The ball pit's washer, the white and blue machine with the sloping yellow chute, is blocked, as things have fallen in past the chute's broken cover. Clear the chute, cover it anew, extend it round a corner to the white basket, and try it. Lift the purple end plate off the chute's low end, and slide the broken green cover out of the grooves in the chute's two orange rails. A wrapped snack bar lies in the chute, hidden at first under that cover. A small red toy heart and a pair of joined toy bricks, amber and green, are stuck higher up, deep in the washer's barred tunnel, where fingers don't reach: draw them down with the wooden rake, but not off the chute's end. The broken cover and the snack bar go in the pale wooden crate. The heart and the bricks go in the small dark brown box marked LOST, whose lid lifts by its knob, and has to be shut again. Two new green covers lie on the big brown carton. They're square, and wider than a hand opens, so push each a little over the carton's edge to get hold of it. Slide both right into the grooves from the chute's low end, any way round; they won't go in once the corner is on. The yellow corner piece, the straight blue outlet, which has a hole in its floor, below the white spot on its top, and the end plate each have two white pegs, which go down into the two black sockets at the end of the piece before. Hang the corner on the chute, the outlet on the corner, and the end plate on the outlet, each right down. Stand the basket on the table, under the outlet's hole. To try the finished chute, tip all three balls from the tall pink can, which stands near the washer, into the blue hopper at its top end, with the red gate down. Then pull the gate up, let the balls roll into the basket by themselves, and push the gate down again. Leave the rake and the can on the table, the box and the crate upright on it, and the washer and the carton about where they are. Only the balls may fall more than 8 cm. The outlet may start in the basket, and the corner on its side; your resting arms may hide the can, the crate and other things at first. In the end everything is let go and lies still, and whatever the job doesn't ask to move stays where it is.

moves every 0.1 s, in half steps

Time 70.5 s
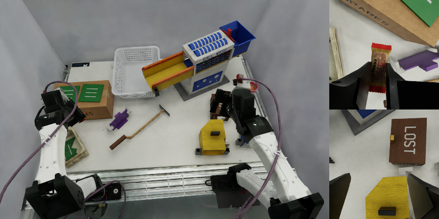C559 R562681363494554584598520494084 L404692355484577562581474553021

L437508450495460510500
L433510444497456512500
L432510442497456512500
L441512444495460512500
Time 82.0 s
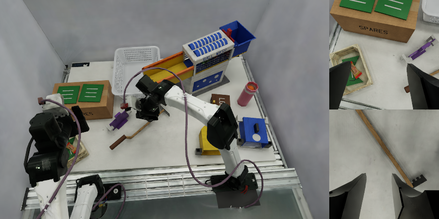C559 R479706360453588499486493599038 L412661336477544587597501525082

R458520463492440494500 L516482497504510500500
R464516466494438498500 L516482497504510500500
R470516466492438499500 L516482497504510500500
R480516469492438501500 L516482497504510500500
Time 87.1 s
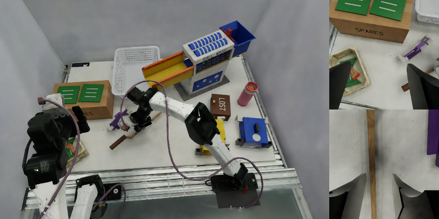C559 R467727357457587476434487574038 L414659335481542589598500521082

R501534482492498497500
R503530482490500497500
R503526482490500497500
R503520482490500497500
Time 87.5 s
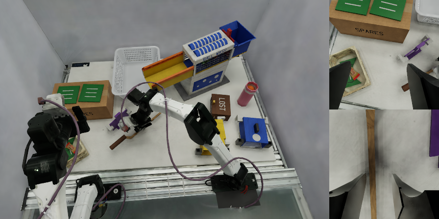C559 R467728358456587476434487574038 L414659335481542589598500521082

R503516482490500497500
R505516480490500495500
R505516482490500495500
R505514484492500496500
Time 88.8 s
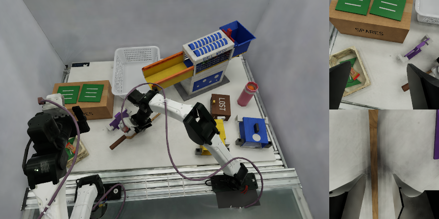C559 R467730357457587475434489574038 L414659335481542589598500521082

R503504488494500498500
R503504488494500498500
R503502488494500498500
R503504490494500498500
R503504490494500498500
R503504490494500498500
R503502490494500498500
R503504490494500498500
R505502490
R504502492
R503500492
R504500492
R504502492496500498462
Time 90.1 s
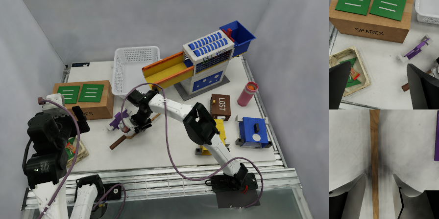C559 R467730356457587474434489574032 L414659335481542589598500521082

R504500492496500498462
R504502492496500498474
R504502492496500498492
R504500492496500498492
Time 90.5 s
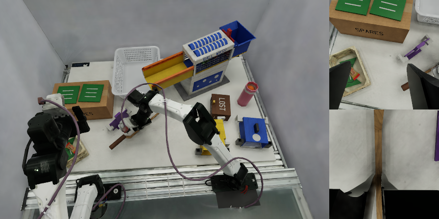C559 R467730356457587474434489574009 L414659335481542589598500521082

R503500492496500498492
R504500492
R503500492
R504500492
R504500492
R504502492
R504502492
R504502492
R503500492
R504502492
R504500492
R503500492
R503500492
R502500494
R503500492
R503500492
R502500494
R502500494
R503500492
R503500492
R502500494
R502500494
R502476496 L506500506500508506500
R502450500496502498492 L511502515499516510500
R508422504496506498492 L517502521499524514500
R509400509498508502492 L520504529499530518500
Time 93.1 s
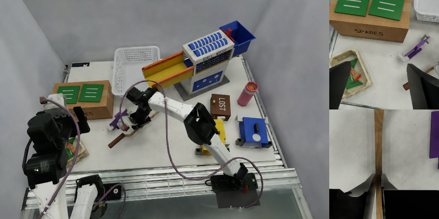C559 R467725356457587474434490574009 L415659336484542589599503516082

R520394505496512500492 L524506536501534520500
R536392504494518500492 L526508538501536522482
R546382509494524502492 L528510538503538522482
R555376516496528504492 L528514538503538522486
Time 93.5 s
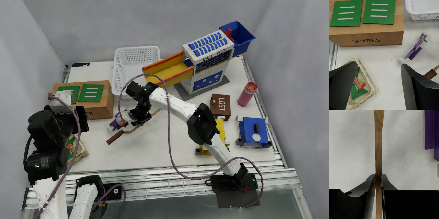C559 R470717356459587473438495578009 L418658339493539592599512502065

R545386517500524506492 L520518529501530516500
R547378519501528512492 L522518529501532518500
R553380517501532512492 L526516532503534520500
R561386516499536512492 L528518532503534520500
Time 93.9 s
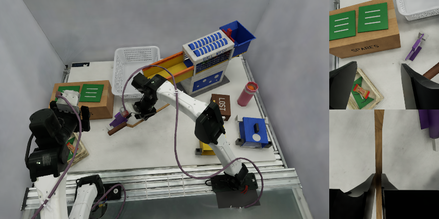C559 R476706358454586478448494585009 L420658342502538593597521489065

R573392517497540512492 L530518536505538522500
R577398515495544512491 L532518536504540524500
R567412510495540510491 L530518532505538522500
R565412510497542514491 L532516532507540522500
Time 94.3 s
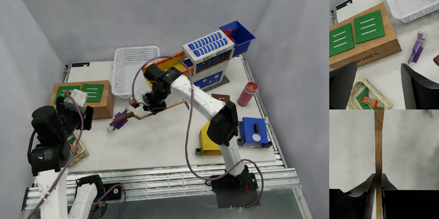C559 R487695360449585484464496593009 L423658346512536592592530476065

R568414506497542514491 L534516530508540525500
R562424504499538514491 L532516528509536521500
R564418504501542516491 L536516528511538523500
R566418502501544518491 L538516528512542525500
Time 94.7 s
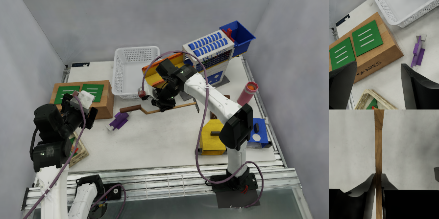C559 R496688359445583491482499598009 L427658349523534591584541464065

R556432500499538516491 L535516524511536521500
R554432501501536516491 L536516526513540523500
R550436499501536516491 L540516527516542525500
R544450497499532514491 L546518527518548527500
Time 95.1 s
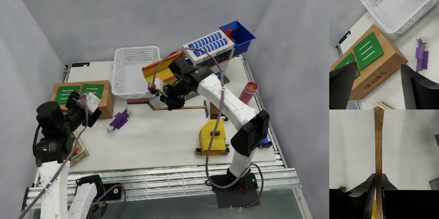C559 R505682358441581498499501600009 L430659353534531589572552454065

R540452497501528514491 L551516525522550529500
R524458504505518512491 L553512521524552530500
R512468505505512510492 L553510519526552530500
R503474508507508508492 L553512517528552528500
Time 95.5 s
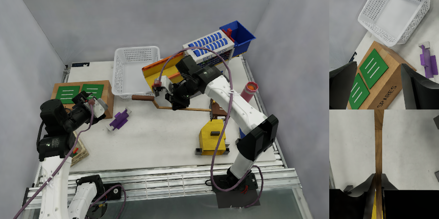C559 R508679357439580501506503600009 L435659356548527583554566448065

R503476508507506508492 L553514515528550528500
R503476508507504508491 L555516512530550526500
R503474508507504508492 L556512508532550526500
R503474508507504508492 L556512504535550524500
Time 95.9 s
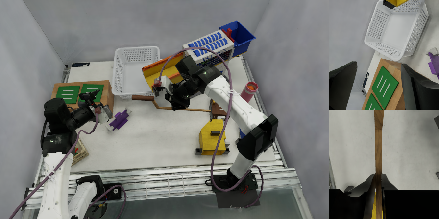C559 R508679357439579501507504600009 L441658358561522576534579450065

R503474508507504508492 L554512501535550524500
R505474510508504506491 L554512497535548522500
R505474510510504507492 L554514495535548522500
R505474510510504507491 L557514492537548520500
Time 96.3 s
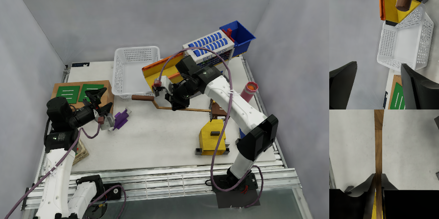C559 R508679357439579501507504600009 L447657358573517566515590460065

R505474510510504507491 L557516490537548518500
R505474510510504507491 L559518488537546516500
R505474510510504507492 L559518486537546516500
R505474508508504506491 L565518484539544514500
